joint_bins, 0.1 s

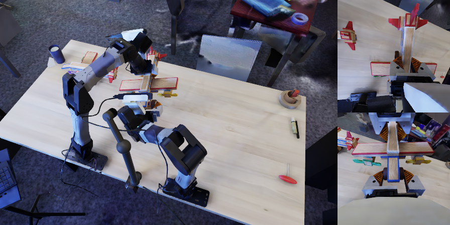R joints 65 89 48 1 53 20, 294 34 142, 92 7 -39, 18 -95 24, 75. L joints -22 108 112 -70 0 -36, 415 75 216, 38 -15 -91, 18 -95 23, 31. Camera -246 -248 1037, 51 17 -85, 32 -95 0

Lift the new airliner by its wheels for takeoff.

126 129 130 131 127 126 92 128 129 129 130 127 128 0
